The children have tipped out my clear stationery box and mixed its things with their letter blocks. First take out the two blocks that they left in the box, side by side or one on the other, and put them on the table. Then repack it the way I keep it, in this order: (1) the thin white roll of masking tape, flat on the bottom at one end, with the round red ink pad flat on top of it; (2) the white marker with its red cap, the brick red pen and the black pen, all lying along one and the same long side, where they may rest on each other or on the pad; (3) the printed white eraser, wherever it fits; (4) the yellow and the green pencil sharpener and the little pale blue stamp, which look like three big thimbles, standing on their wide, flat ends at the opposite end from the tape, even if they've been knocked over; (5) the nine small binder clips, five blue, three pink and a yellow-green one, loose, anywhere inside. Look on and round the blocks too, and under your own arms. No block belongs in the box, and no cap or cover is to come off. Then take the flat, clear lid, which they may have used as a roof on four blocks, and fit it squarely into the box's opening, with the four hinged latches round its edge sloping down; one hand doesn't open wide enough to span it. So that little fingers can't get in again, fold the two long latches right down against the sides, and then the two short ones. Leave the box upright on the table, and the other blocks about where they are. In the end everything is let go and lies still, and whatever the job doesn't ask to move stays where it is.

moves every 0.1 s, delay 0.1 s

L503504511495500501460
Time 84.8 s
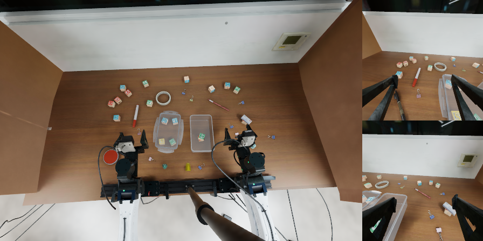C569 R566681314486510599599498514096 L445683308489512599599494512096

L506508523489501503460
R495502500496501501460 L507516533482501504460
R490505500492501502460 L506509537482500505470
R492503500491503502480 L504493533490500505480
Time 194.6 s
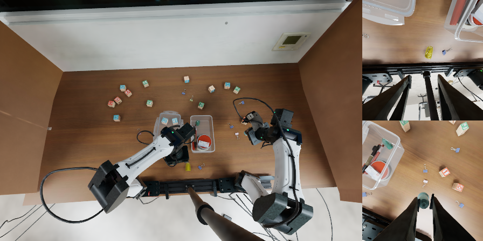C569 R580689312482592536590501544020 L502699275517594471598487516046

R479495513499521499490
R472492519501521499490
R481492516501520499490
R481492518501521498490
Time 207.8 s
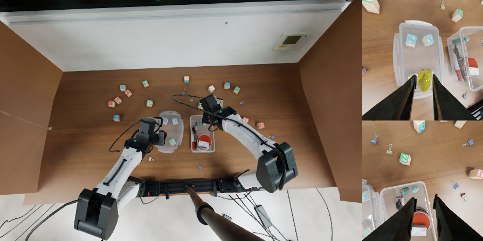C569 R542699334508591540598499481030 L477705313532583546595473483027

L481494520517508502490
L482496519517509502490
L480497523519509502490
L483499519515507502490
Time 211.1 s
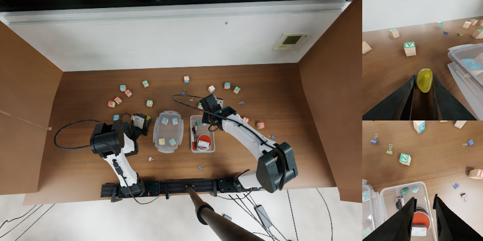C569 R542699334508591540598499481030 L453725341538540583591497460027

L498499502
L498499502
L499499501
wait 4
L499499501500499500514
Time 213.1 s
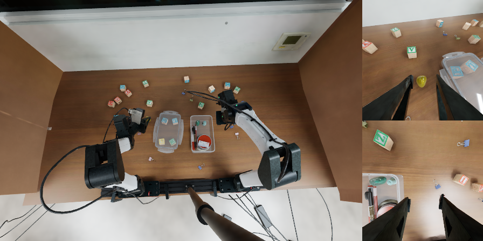C569 R561701332507597522599490510050 L453712339534559573593490464042

R522512498486470501500 L498481507486494511500
R522516497485470502500 L497484507486494511500
R522519498486470503500 L496484508486493512500
R518529499488473504500 L496486508487492511500
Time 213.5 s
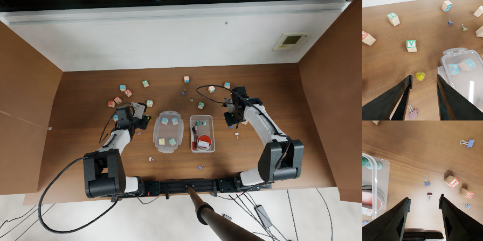C569 R571704331505599510594492534050 L453710339525578558595492470042

R513537499490476505500 L496490508489492510500
R508539499492479505500 L496495507490492508500
R502539496493485505500 L497504504491493506500
R497538491494490504500 L498507504493494505500
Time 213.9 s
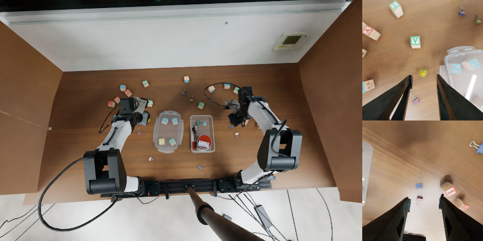C569 R577711333504600506587494549050 L452708340515586549597497476042

R494536489494494504500 L500508503494496503500
R494532487493496504500 L501507502495496502500
R494528488494497504500 L501505502496497502500
R494525488494498504500 L502503502497498501500
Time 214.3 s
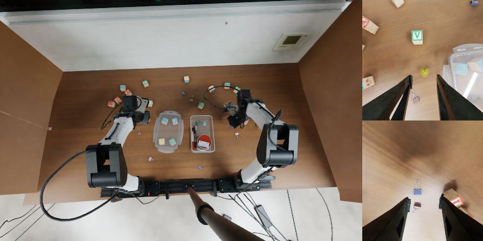C569 R577719334503600505584494553050 L452711340510590543598499480042

R494524488494498504500 L502502502498498501500
R494523488494498504500 L503502502498498501500
R494524488494498504500 L503503502498498501500
R494523488494498504500 L503503502497498500500
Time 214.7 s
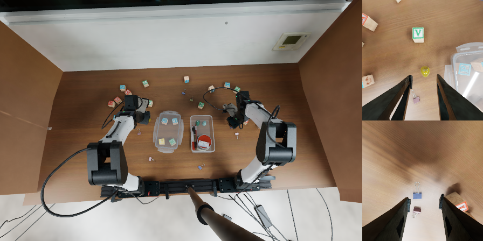C569 R577722334503600505584494554050 L451712340508591541598500481042

R494521488494498504500 L503501502
R494518487494498504500 L503499502
R494515488495498504500 L504498502
R494515488495498504500 L504498502
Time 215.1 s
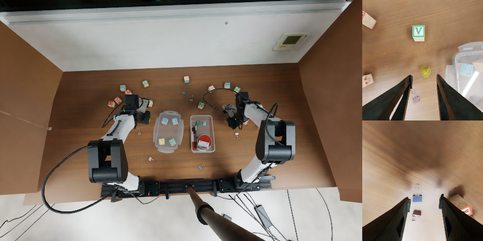C569 R577724334503600505584495554050 L451713340507592539598500482042

R494514488495499504500 L504498502
R494514488495499504500 L503499501
R495512490496499503500
R497507494497499502500
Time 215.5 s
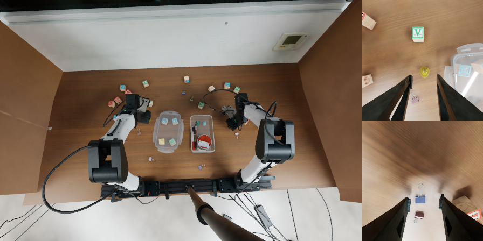C569 R576727331501600501584498555050 L452712340507592539598500482042

R499503498
hold
hold
hold
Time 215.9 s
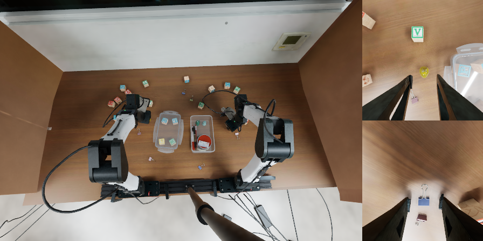C569 R576728331500600500583500555050 L452712340507592539598500482042

hold
L500508501
L501515502
L501519501
L501520497
L501520493
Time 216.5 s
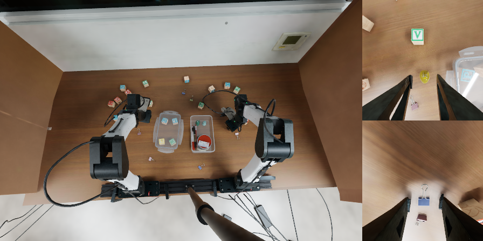C569 R576728331500600500583500555050 L452715343507591541598500482042

L501521490
L501520489497500500500
R500499501 L500519490
R500499502 L500519490
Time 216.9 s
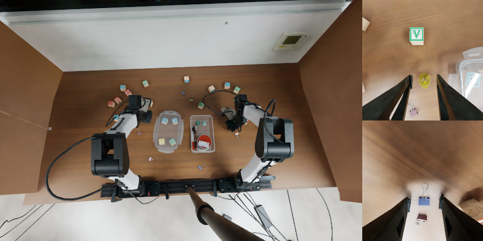C569 R576728331500600500583500555050 L453718344507591542598500482042

R500499502 L500518490
R500499502 L500515489497500501500
R500498502 L500512489
R500498502 L500510490
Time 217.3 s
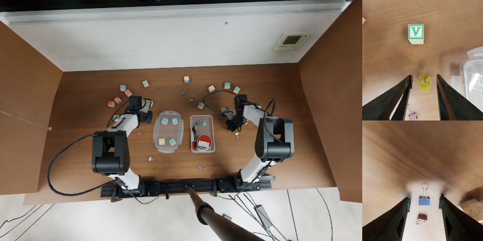C569 R576728330500600499583501555050 L453721344507591541598501482042

R500499502 L500510490
R500499502 L500510490
L500508491
L500504495
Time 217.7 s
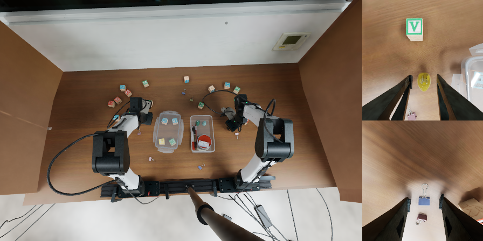C569 R576728331500600499583500555050 L453722342507591540598501482042

L500502498
hold
hold
L500500500500500499473
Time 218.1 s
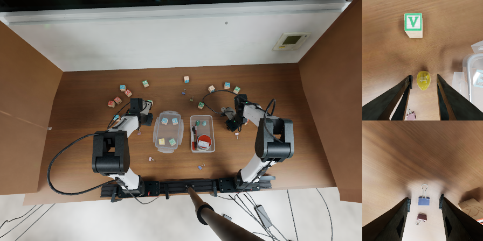C569 R576727331500600500583500555050 L453723341507592539598501482042

L500500500500500499473
L500500500500500500486
L500500500500500500490
L499500500500500500490
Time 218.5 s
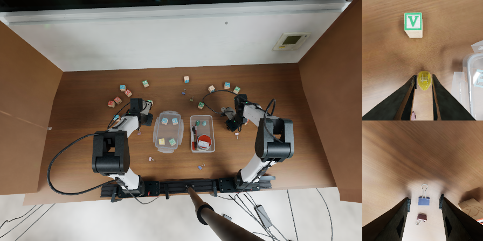C569 R576727331500600500583500555050 L453723341507592539598501482026

L500500500500500500490
L500481504501500500490
L500462508503500500490
L500439509504500500490
L500418517508500500490
L500429521511500500490
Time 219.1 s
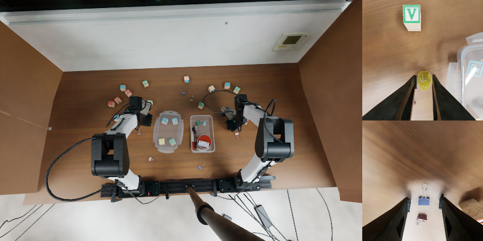C569 R576727331500600500583500555050 L453714338507594532598499482026

L509434517511499500490
L519440504506498500490
L531452500505497500490
L536461503508495500490
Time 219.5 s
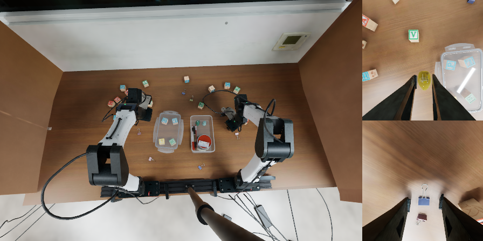C569 R576727331500600500583500555050 L459700339507593535598500481026

L537477497505493500490
L523484497503493500490
L523481500505492499490
L528479502506492499490
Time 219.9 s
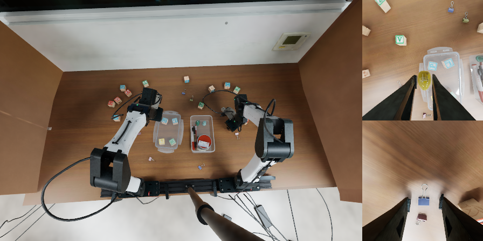C569 R576727331500600500583500555050 L469698337506593536599500483026

L537476502506492499490
L528476504506493499490
L527478505506492499490
L530484502505492499490
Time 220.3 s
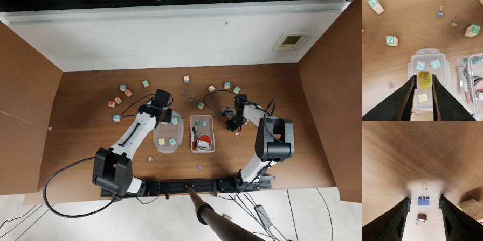C569 R576727331500600500583500555050 L481696335505592538599500487026

L537486500504492499490
L527488502503493499490
L526488503503492499490
L530487502503492499490
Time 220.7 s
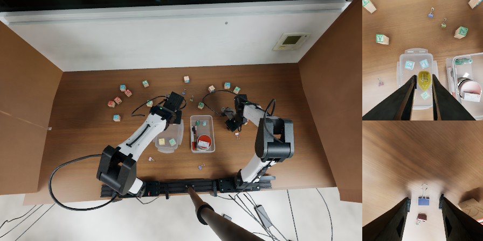C569 R576727331500600500583500555050 L492695333504592538600499490026

L539487501504492499490
L529488503504493499490
L528488503504492499490
L530488502503492499490
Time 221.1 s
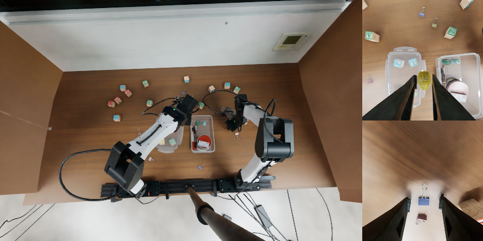C569 R576727331500600500583500555050 L503695331502592538600500495026

L539487501504492499490
L529488501504493499490
L529488502504493499490
L532488501504492499490
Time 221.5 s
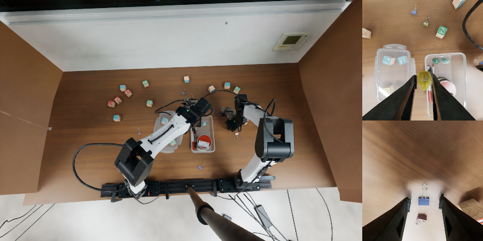C569 R576727331500600500583500555050 L514695329501593538600500498026

L540488501504492499490
L529489501504494498490
L526498503504494498490
L526506503504494499490
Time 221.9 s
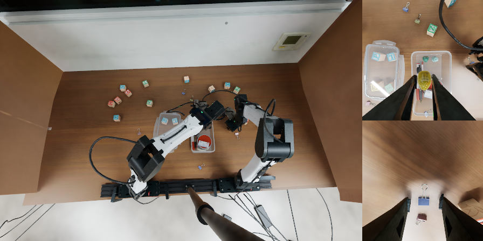C569 R576727331500600500583500555050 L525696327499593538600500503026

L528512504504494499490
L520522501503496500490
L509526503503496500490
L500529504502497501490
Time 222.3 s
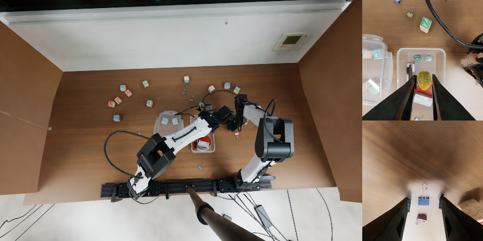C569 R576727331500600500583500555050 L533703326499592539600499505026

L493531500500498503490
L492530502500498504490
L493524505501499503490
L494520508501499503490
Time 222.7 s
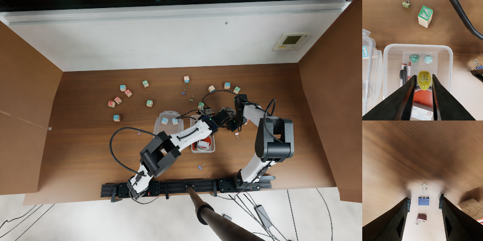C569 R576727331500600500583500555050 L533714326499592539600498507026

L493518508501499503490
L492515509501498503490
L491512508501499503490
L492510508501499503490
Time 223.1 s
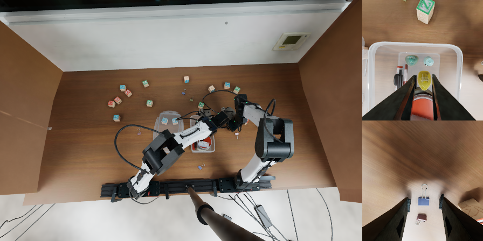C569 R576727331500600500583500555050 L533718327498592539600499507026

L492510507501499503490
L493510507501500503490
L492510507501500503490
L492508507501500503490
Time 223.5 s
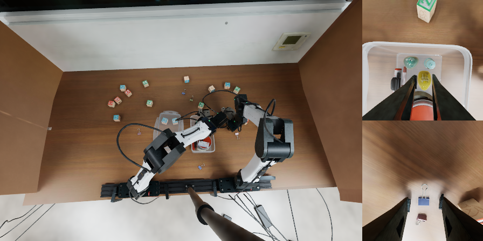C569 R576727331500600500583500555050 L533721328498592539600498508026

L492505506501500503490
L493503505501500503490
L494502504501500503490
L494502505501500503490
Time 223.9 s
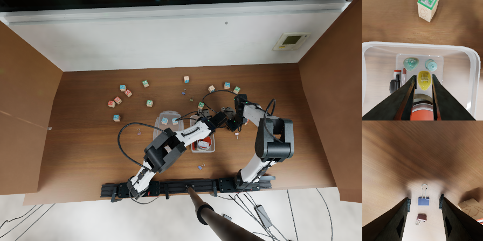C569 R576727331500600500583500555050 L533722328498592539600498508026

L494502504501500503490
L495501504
L496500503
L497500502
hold
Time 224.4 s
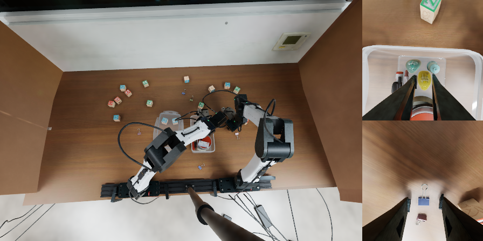C569 R576727331500600500583500555051 L532722329496592540600500508026

hold
hold
hold
R500500500500500500460 L500500500500500500514
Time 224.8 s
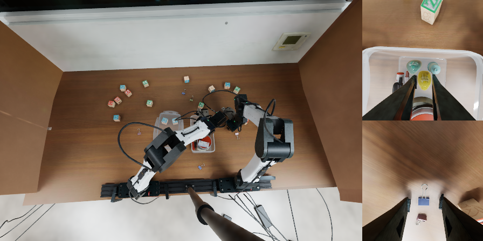C569 R576727331500600500583500555051 L531722330496591540600501508026

R500500500500500500460 L500500500500500500508
R500500500500500500479 L501497498499501499500
R500500500500500500492 L502492496498501498500
R500500500500500500493 L502485495498501497500
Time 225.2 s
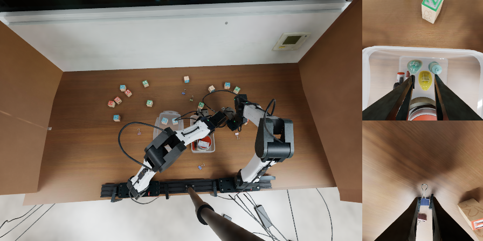C569 R576727331500600500583500555018 L530723329495592539600502508034

R500500500500500500493 L505478495499501495500
L508466498501501492500
L509455500503501490500
L511444502506501487500
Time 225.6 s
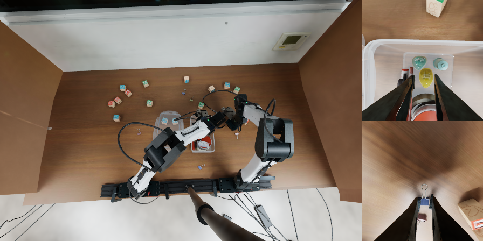C569 R576727331500600500583500555018 L529722327493593537600505508034

L511438502507501486500
L499442499504500489500
L487448497500500492500
L476463497497499493512
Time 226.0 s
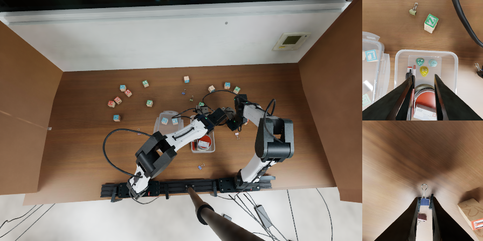C569 R576727331500600500583500555018 L528708328498591541600498508034

L469475496496499493512
L464485492494499494507
L476488491495501495500
R500488502501500500490 L478489492495501494500
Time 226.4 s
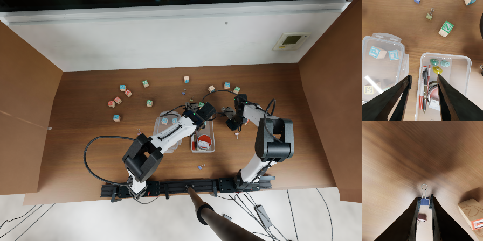C569 R576727331500600500583500555018 L516704328498593536599497513045

R500477504 L474490491495501494500
R500466508503500500490 L466491491494501494500
R500471511505500500490 L477489493497501494500
R500468507504500500490 L479489492497502494500
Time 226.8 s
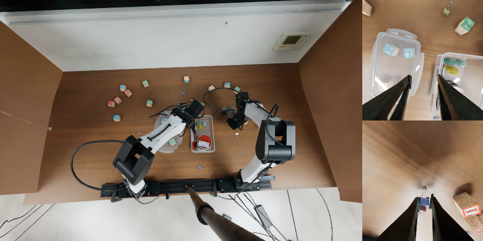C569 R576720332500600501583499555018 L503704327497595530599498516045

R500465500 L475491491496502494500
R500457501 L466492491495500494500
R501466505503500500490 L477491493497501494500
R494468503503501500490 L479491493497502494500
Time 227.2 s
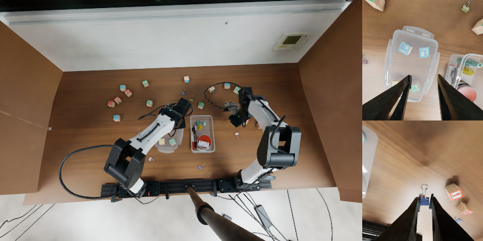C569 R576711332500600500583500555018 L492705326497597525598498519045

R487469496 L476493492496502494500
R482464494 L467494492495501495500
R485470499503502500490 L478492494497501495500
R478484494502503500490 L480492494498502494500
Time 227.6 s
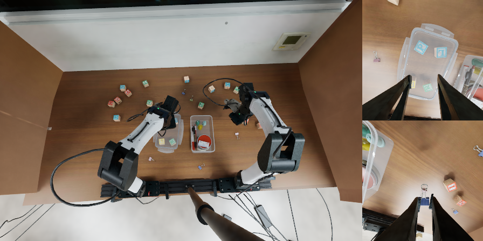C569 R572699330500600501583500555018 L479705324496598517598500522045

R470496485499505500490 L477493493497502494500
R462501477497505500490 L468494492496501495500
R472503477496506500490 L479493494498502495500
R473505476496507500490 L479493495499502495500
